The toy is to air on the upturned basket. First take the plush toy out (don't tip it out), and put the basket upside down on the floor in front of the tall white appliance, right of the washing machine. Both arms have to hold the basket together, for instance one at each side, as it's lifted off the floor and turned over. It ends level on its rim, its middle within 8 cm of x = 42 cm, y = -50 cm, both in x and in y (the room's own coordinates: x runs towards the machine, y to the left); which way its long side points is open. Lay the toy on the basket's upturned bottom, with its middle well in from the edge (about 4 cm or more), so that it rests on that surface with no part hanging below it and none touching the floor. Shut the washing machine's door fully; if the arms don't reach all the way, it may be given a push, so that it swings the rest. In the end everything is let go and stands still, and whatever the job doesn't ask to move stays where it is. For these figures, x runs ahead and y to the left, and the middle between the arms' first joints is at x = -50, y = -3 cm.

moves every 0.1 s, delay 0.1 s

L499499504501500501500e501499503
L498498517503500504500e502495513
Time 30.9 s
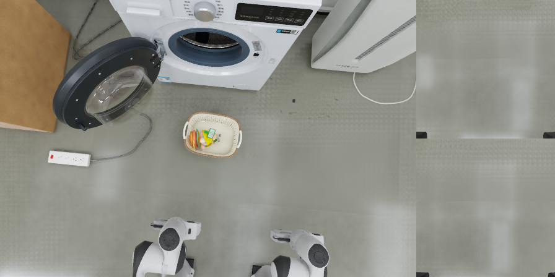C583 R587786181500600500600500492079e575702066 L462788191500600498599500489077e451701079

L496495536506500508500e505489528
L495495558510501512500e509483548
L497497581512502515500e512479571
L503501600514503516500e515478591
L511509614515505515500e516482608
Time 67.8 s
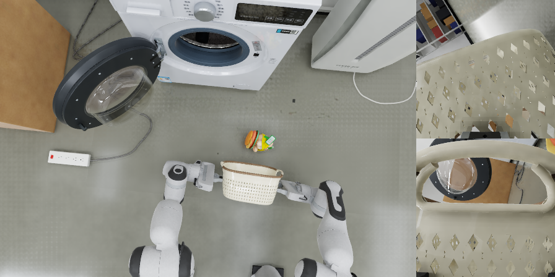C583 R581816228403499522503598518079e597720155 L516815238598504481506588547000e457722172

R530499489477496507500 L548493498477500503500
R530499490477496507500 L548494498477500503500
R530499490476496507500 L548494499477500503500
R530499490476496507500 L549494500477499503500
R530499490477496507500 L549495501477499503500
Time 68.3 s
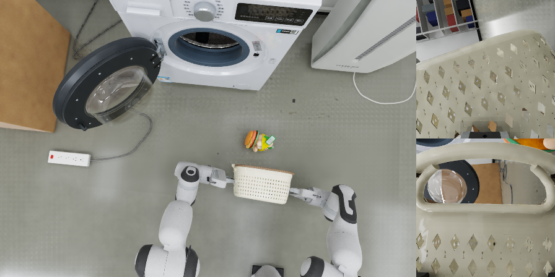C583 R596816225403499524496599488079e603722155 L531815235598504479500598518000e462722171

R531498490477496507500 L550496502477500503500
R531498491477496508500 L550496503477500503500
R531498491476496508500 L551497504477500503500
R532498491476496508500 L551499505477500503500
R532499491476496507500 L552501506476500502500
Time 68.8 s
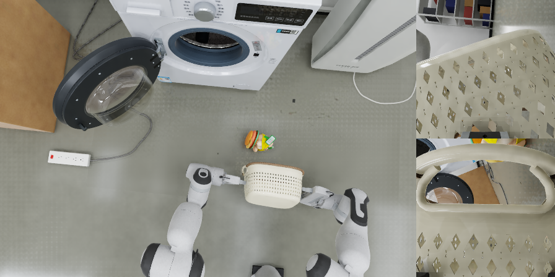C583 R610816222403500526489590459079e608725155 L545814233597505478493599487000e467722170

R532499492476496507500 L552504506476500502500
R531501492476497507500 L552507507476500502500
R531503492476497508500 L551510507476500502500
R530506492476497508500 L551512508475500502500
R529508492475496509500 L551513508475500502500
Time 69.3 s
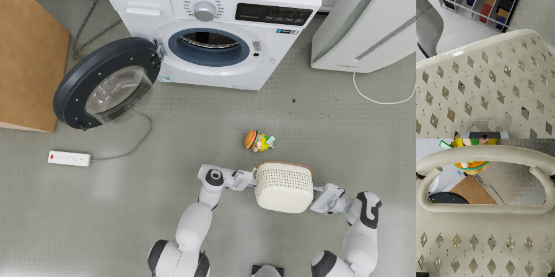C583 R624817220404501528481572433079e614729155 L559815231597505476485589458000e472725172

R529511492475496509500 L551515508475500502500
R529513493475496509500 L551516507474500502500
R529515493474496509500 L551518507474500503500
R528516493474497510500 L551519506474500503500
R528516493474497510500 L551520506474500503500
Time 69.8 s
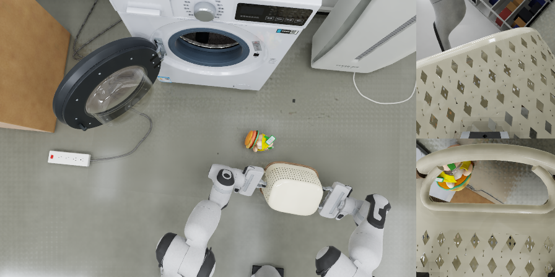C583 R637822217404501529474545414079e621737156 L572821230597505474478569431000e477731175

R528516493474497510500 L551520506474500503500
R528517494475497510500 L551520506474500502500
R527517495476497509500 L550521506475500502500
R523520496479496508500 L547523506479500501500
R520523497483496507500 L543526506482499500500
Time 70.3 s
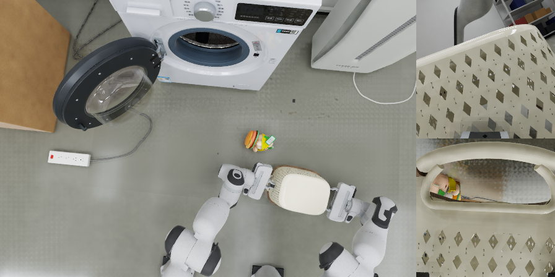C583 R649829214405501531470513406079e628747157 L584829229596505472473542413000e482740178

R514528499488496506500 L537530506487499499500
R510533500492496504500 L532533507491499498500
R505529501496497504500 L524529508494499496500
R502523502498497503500 L518523509497499496500
R502516503499497503500 L513517510498499495500
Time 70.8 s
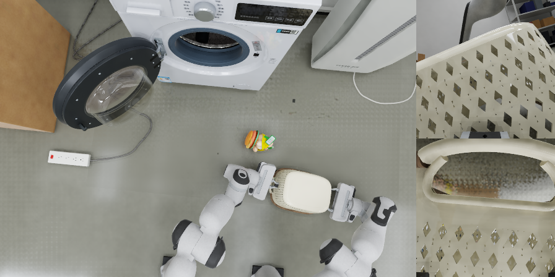C583 R654840212404502529471501404079e633757157 L590840229596504472472531409000e486749181

R503511503500498502500 L510512510499499496500
R504510503 L507512509499499496500
R505511502 L505513509499499497500
R508510500 L500512510500499497500
R512509498 L496510512500499497500
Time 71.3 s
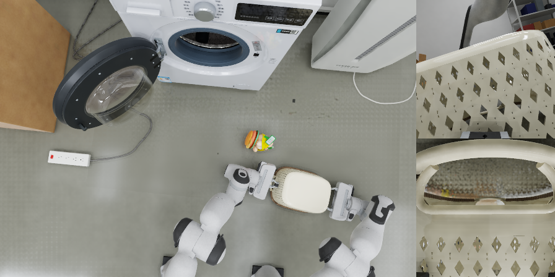C583 R654842213404501528472501404079e634761157 L591842229596503472473530409000e487752182

R522504495 L486505515500499497500
R529499492 L479502518500499497500
R529496491 L476500519501500497500
R534486489 L469489518501500497500
R537477488 L463478516501501497500
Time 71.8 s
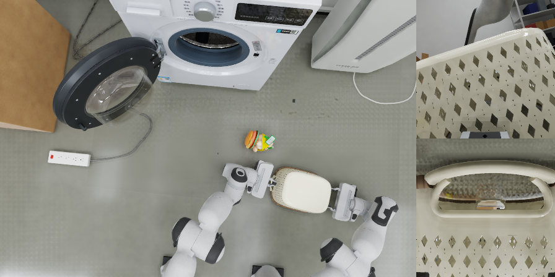C583 R661842211404501528472501404079e637764155 L587842232596502474474530408000e485752182

R529481491 L469479512
R520488494 L476482508
R511496496 L484489504
R504501497 L490494501
R502503497 L493497500
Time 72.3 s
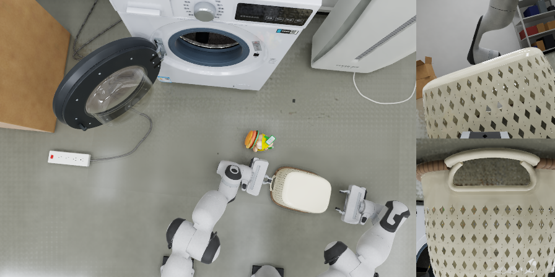C583 R667836210404501528472501404079e640765151 L581837235596501474475531408000e481749183

R503503496 L493498502
R504502495 L494498504
R504500496 L495498504
R503499497 L498499503
R501498499
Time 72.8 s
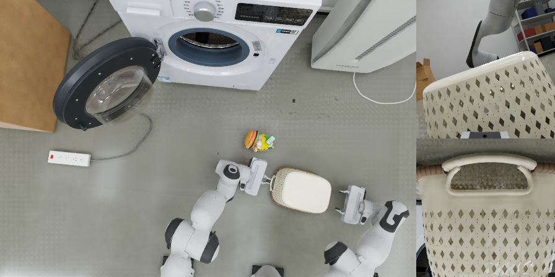C583 R668837209404500528472500404079e641767150 L578837235596500473474531409000e480749183

R499498501 L502500500
R497499502 L502500499
R497500501 L502500499
R498500501 L502500499
L502500499
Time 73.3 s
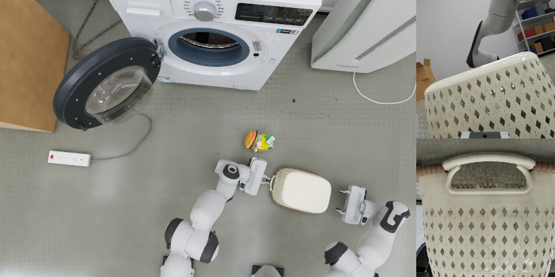C583 R668837209404500527473501404079e641767150 L578837235596500473474531409000e480748183

L502500500
L502500500
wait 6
R498500494502498496500 L494487499
R497499489504495492500 L488474498
R495499485506493488500 L482461496501499501500
R495497488506494490500 L481464494
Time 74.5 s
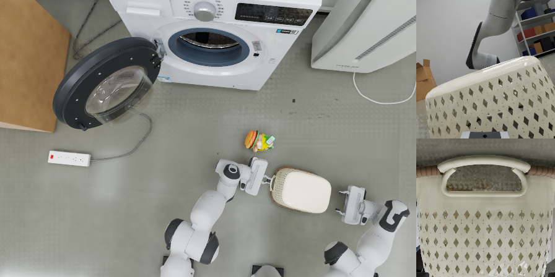C583 R668838207403504523477503403079e641765151 L578832236596501473474532409000e479745182

R494495488507494489500 L474463492502497501500
R493495486508493488500 L470463491503496501500
R493497483509492486500 L467462491504495502500
R492497482510491485500 L463462493506492502500
R491496482510491485500 L461463494509490503500
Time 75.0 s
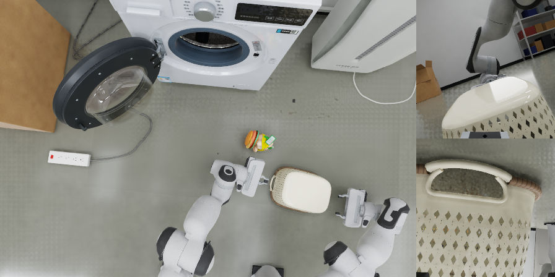C583 R666837202402517514488514402079e637758153 L570818235597504475475534409000e473732176

R491496482510491485500 L460465495510489503500
R490495482510491486500 L459468497512487503500
R490496481510491486500 L458470498513486503500
R490496481510491486500 L457472500514485503500
R490496481510491486500 L456473501514484504500
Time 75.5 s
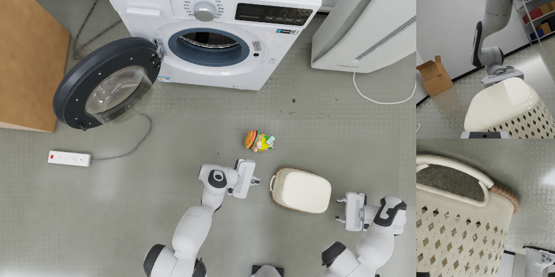C583 R665837196406534504504524403079e630748155 L555806237598512487483545412000e467717165

R490496480510491486500 L455473501515484504500
R490495480510491486500 L455473501515484504500
R489495480510490486500 L454473501515485504500
R489495480510490486500 L454473502515485504500
R489495481510490486500 L455473502516485504500
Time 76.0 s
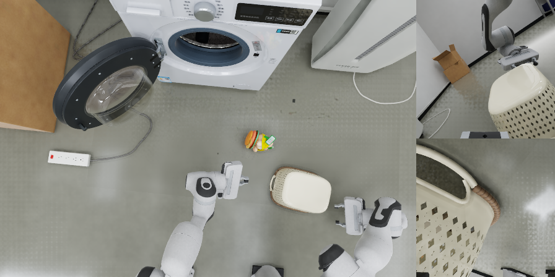C583 R663836190414550498521532408079e622737156 L540796239598520505492558419000e462707152

R489495481510490486500 L455473503516485504500
R489495480510490486500 L456473502516485504500
R489495480510490486500 L456473502516485504500
R489495480510490486500 L455473502516485504500
R489494480510490486500 L455473503516485504500
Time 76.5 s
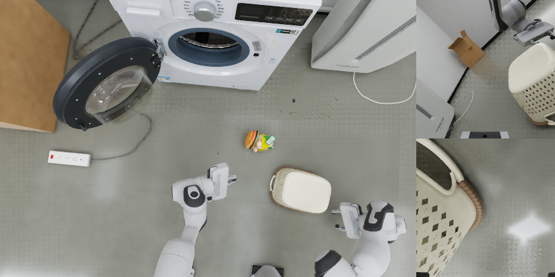C583 R661836184425566493538535415079e614726153 L524786242594524524500571430000e459700138

R489494480510490487500 L455473503516485504500
R489494480510490487500 L455473503516485504500
R490494481510489487500 L456473502516485504500
R490494481510489486500 L456473502516486504500
R488495483510490486500 L456473502516486504500
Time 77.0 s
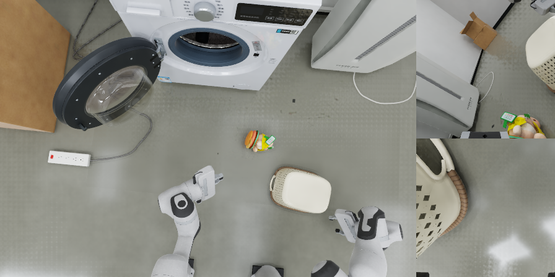C583 R659836177439578492555535424079e606717147 L508776244587524542505583444000e457696126

R487495485510490487500 L456473503516486504500
R485496486509490487500 L456473503516486504500
R484497488509490488500 L456474503515486505500
R483498490509491488500 L456474503515486505500
R482499491509491489500 L456474503515486505500
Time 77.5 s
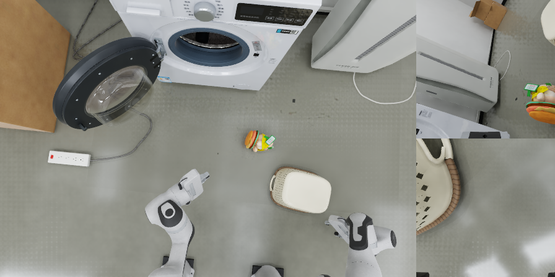C583 R656836173454588494569532435079e600708139 L492765247578521559506591460000e456695116

R480500493509491489500 L456475503516486504500
R478501495508491488500 L455476503515486504500
R479501497508491489500 L460480502513487504500
R475503500508491489500 L458482503512488504500
R472505503508491489500 L457483504512488504500
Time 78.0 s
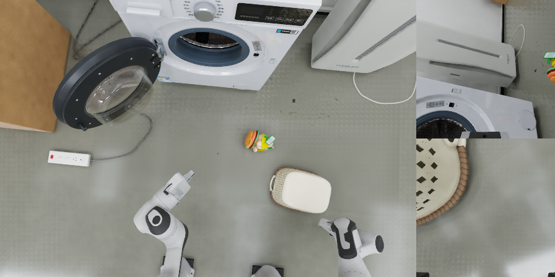C583 R649838172468595497579526445079e595703132 L477756249568515572505597475000e456695110

R477505503507492491500 L465488503510490503500
R472507506507492491500 L463490504509490503500
R470508508508491490500 L461492505509490503500
R466511510509491488500 L457494507508491502500
R463512511510491487500 L455496508507491502500
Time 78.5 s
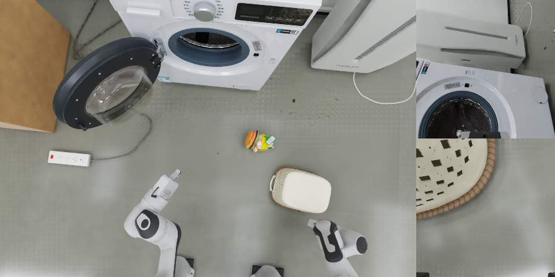C583 R639842174481598502588517455079e591701129 L463753250560511580503599484000e455695108

R461513510510490487500 L456497510506492501500
R462513510509490487500 L458498511505494501500
R464513510508491488500 L459500513505495501500
R467515511507491488500 L459502515504495501500
R480513508504494491500 L470505515503497502500
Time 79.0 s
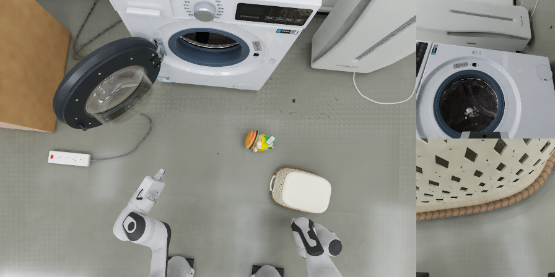C583 R624846178497599514594508468079e586702131 L447750251552508585505599488000e454695108

R485516508501495493500 L472507516502498502500
R490518510500498495500 L474508516502499503500
R492518513501498496500 L474508516502499503500
R496516513501499497500 L479507514502500503500
R497516514 L482507513502500502500
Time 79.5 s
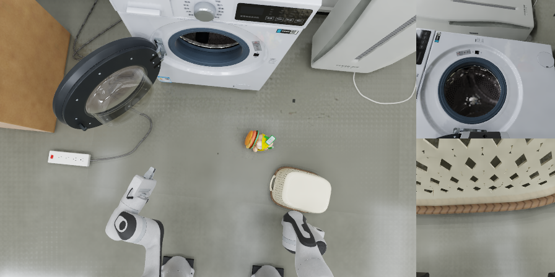C583 R616849179503599517596502473079e583704136 L439751253548507587505599489000e452695111

R498516514 L484507512502500502500
R498515513 L484507512502500502500
R497514513 L485507511502500503500
R496514512 L485506511502500503500
R496513512500500499500 L485506511502500503500
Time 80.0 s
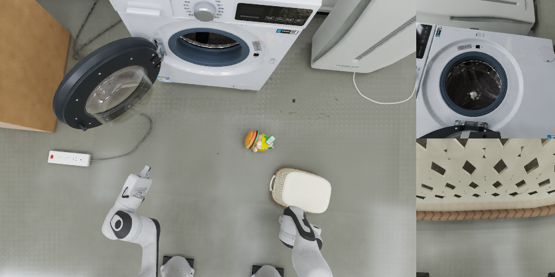C583 R614851182503599517596502473079e583706141 L434751254547507588505599490000e452695113

R495513512 L485506511502500503500
R497512511 L488507511502501502500
R498511509 L491507510502501502500
R499509508 L493507509502502502500
R499508507 L495507509501501503500
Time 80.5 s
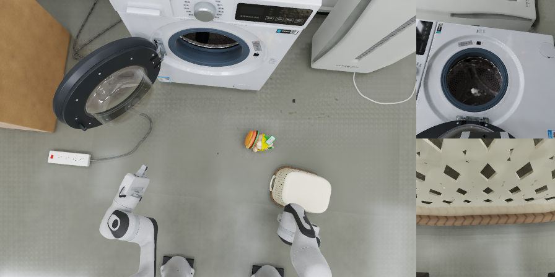C583 R613853183503598517597501474079e582708143 L432751255546506589505599490000e451695114

R499507506 L495506509501501503500
R499507506 L495506508501501503500
R499507506 L495506508
R500506504 L497505506
R501504502 L498503504
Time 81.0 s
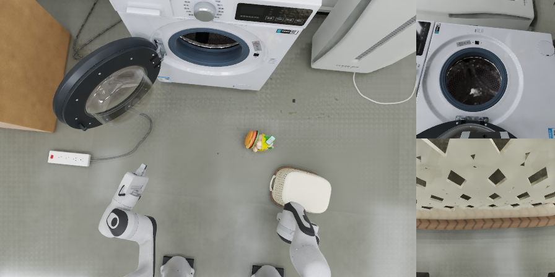C583 R613854185504598517596501474079e582709145 L430753257546507588503600491000e450695116

R501502501
L502498499
R500497500 L502497498
R500497499 L502498497
R500497499 L502498497
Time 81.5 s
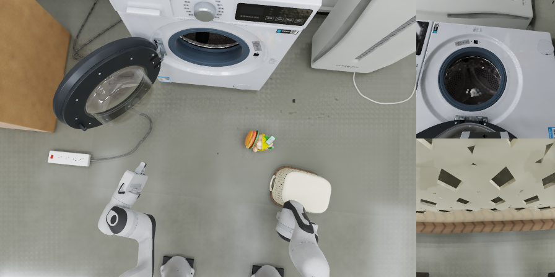C583 R613855185504599516596500473079e582710147 L430753258547507588502600491000e450695118

R500497499 L501498497
R500497500 L501498497
R500497500 L500498497
R500497500 L500498497
R500497500 L501498497
R500497500 L501499497
R500497499 L501499497
R500498499 L501500497
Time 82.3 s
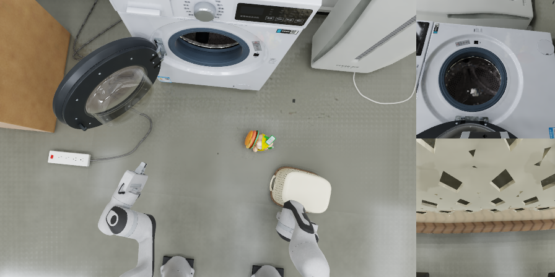C583 R613855185504598517596500473079e582710147 L430752258547506588502600492000e450695118

R500498498 L501501497
R500499497 L501502498
R500500497 L500502498
R500500497
hold
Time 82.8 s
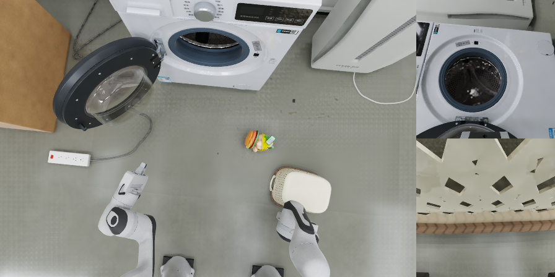C583 R613855185504598517596500473079e582709146 L431753257547507588502600491000e450695117

hold
hold
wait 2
R502501513502501499500 L488500503501499500500
R503501525504502499500 L476500506501497500500
R506501537505502498500 L465501508501496500500
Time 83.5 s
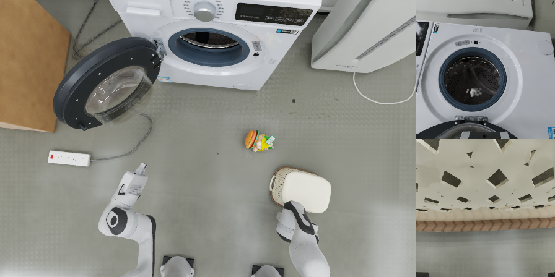C583 R613854186505598518596500473079e582709146 L429753256546507589503600491000e450695117

R509502545505502498500 L458501512502496500500
R511506546504501498500 L456502516502497501500
R513510546 L456505520502497501500
R514513545501502498500 L457507522502498501500
R515515545 L457509524502498501500
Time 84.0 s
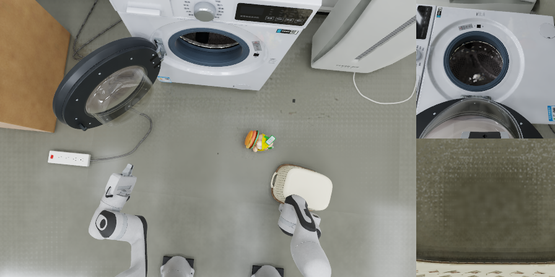C583 R616851201506597525596501473079e582710147 L414751256538505592503600493000e448695119

R515516545501502499500 L456509524502498501500
R516516545 L456509524502498502500
R516516545501502498500 L455509523502498502500
R516516546502502498500 L456509523502498502500
R515515547 L456509523502498502500
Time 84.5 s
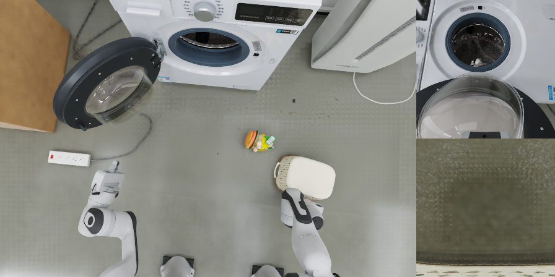C583 R621851214507596528596501472079e583714152 L399752260533504594503600495000e444697126

R515515548502501499500 L456509523502498502500
R514515548 L455509523502498502500
R514515548502501498500 L455509523502498502500
R513516548 L455509523502498502500
R512516549502501498500 L455509523502498501500
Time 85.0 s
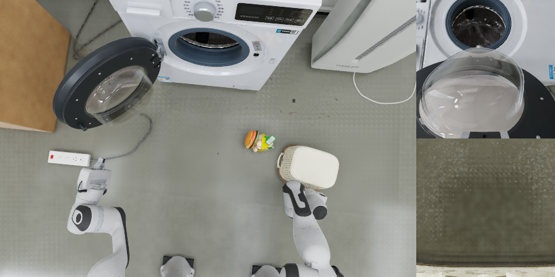C583 R626850229508594532596501472079e583719157 L384753263527503596501600496000e439699133

R512517549 L455509523502498501500
R513516549502501498500 L455509523502498501500
R513516549502501498500 L455509523502498501500
R513516550502501497500 L455509524502498501500
R513516550501501498500 L455509525502498500500
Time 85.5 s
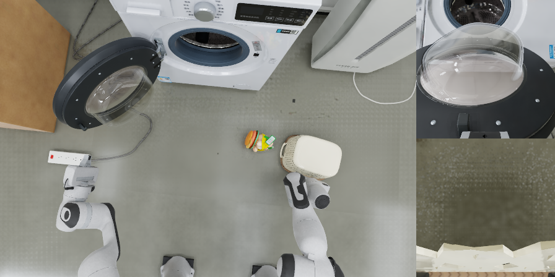C583 R631850244509593536596502472079e583725163 L369753265522503598500600497000e434703140

R513517550501501498500 L456509527502498500500
R513517550502501498500 L457509529
R513517550502501497500 L458509531503499500500
R513517550502501497500 L459509534
R513517550502501497500 L460509537
